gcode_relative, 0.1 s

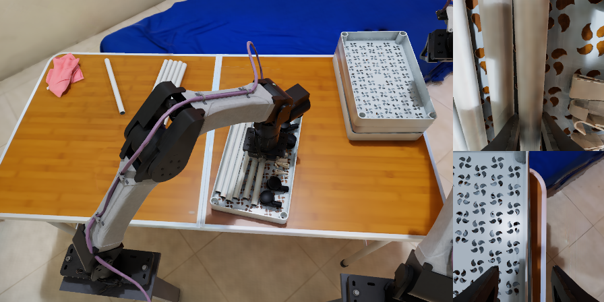R 564 -426 165, 51 5 -86, 7 -100 -1, 40. L 306 -19 21, -1 1 -100, -11 -99 -1, 15. Camera -78 0 731, 49 10 -87, 11 -99 -5

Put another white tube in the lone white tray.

T1 G91 G1 X0.0 Y0.0 Z0.0 A0.0 B0.0 C0.0 S40.2
T2 G91 G1 X-0.3 Y0.0 Z-0.1 A-0.1 B0.2 C-0.1 S29.9
